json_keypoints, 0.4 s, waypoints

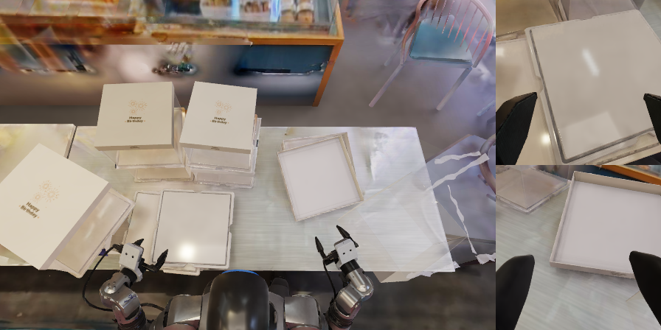R 206 -255 192, 87 36 -33, 41 -90 11, 71. L 165 274 191, 76 -34 -56, -36 -93 7, 82. Camera 59 -10 1056, 40 0 -92, 0 -100 0
{"right": {"points": [101.5, -298.0, 231.5, 187.6, -213.8, 187.3, 225.2, -295.6, 197.5]}, "left": {"points": [73.9, 314.1, 258.9, 146.1, 226.4, 194.8, 183.2, 321.0, 188.1]}}

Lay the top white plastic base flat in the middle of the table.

{"right": {"points": [180.8, -212.6, 219.2, 259.0, -139.1, 154.4, 299.8, -188.1, 188.3]}}
